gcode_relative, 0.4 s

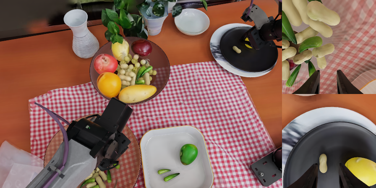R 399 -546 85, 54 3 -84, 18 -98 9, 25. L 252 44 63, 5 -9 -99, 33 -94 10, 21. Camera 117 25 698, 38 -19 -91, -45 -89 0

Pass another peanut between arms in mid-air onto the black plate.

T1 G91 G1 X0.0 Y0.0 Z0.0 A0.0 B0.0 C0.0 S25.1
T2 G91 G1 X-2.8 Y5.5 Z-27.5 A2.8 B2.0 C-0.1 S19.2
